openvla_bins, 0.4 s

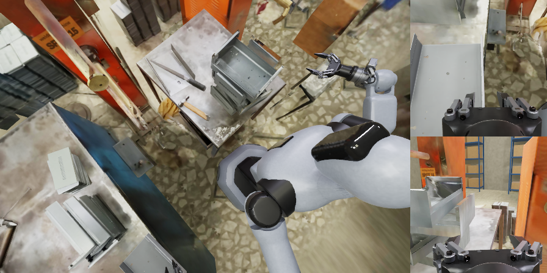R 515 -365 922, -84 -44 33, 51 -85 16, 90. L -163 595 878, -36 -16 92, 66 -74 13, 41. Camera 1048, 0 -18 -98

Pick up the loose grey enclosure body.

128 128 128 128 128 128 255 121 131 167 128 128 129 57
